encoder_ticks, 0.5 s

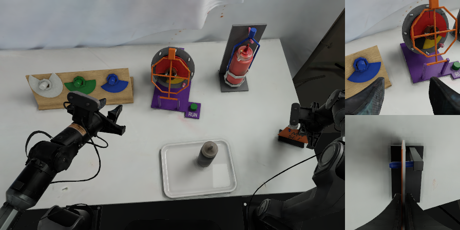R joints -29 102 -66 -1 59 -102, 275 -467 90, 0 0 -100, 94 -33 0, 3. L joints -22 59 -43 -12 20 12, 298 166 278, 78 -36 -51, -42 -91 0, 46. Camera -5 -8 871, 42 0 -91, -2 -100 -1
1721,3213,1297,2038,2719,892,3,1799,2718,1560,1913,2277,2181,46

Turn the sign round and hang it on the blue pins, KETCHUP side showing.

1684,3069,1452,2038,2708,858,0,1799,2718,1560,1913,2277,2181,46
